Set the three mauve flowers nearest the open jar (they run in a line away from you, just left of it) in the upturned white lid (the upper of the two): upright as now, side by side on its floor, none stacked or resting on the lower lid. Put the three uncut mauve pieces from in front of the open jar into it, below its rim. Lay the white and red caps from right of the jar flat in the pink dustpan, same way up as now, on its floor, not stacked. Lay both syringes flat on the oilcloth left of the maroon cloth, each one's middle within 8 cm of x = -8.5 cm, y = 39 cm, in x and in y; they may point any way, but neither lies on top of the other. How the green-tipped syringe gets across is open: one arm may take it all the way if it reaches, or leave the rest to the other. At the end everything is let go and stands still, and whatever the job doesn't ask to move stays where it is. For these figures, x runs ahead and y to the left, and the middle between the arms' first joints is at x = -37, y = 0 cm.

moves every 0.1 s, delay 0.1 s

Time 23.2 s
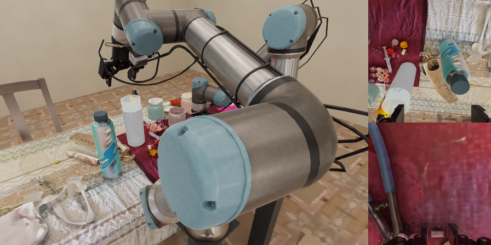C531 R518672494500600500416500446031 L444570432470588537426502433087

R500505500
R500505500
R501504500
R501503499
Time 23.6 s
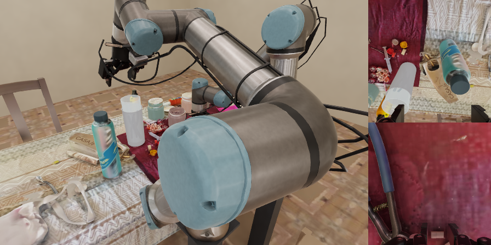C531 R518673495500600500416500446031 L444570432470588537426502433087

R501502499
hold
hold
R500501500500500500470
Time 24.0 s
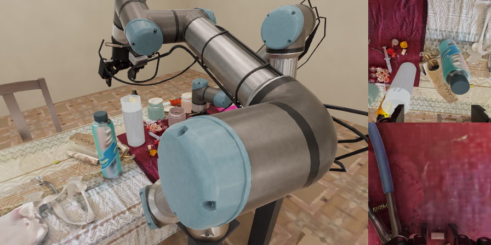C531 R518673494500600500416500446031 L444570432470588537426502433087

R500501500500500500470
R500501500500500500470
hold
R500500500500500500481
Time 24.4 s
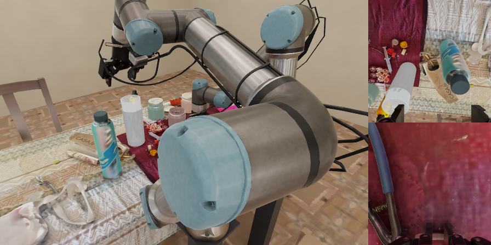C531 R518673494500600500416500446017 L444570432470588537426502433087

R500500500500500500484
R500500500500500500484
R500500500500500500484
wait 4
R499484501
R499468502
R490453515500496500490
R481444528500492500490
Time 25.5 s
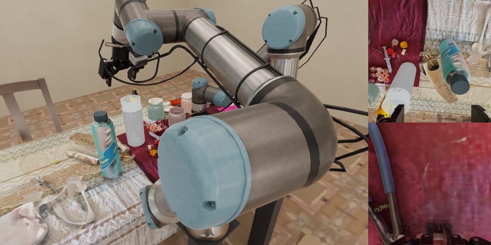C531 R518671494500600500416500445017 L444570432470588537426502433087

R472443541500488500490
R465444551500485500490
R461446557500483500490
R459449560500482500490
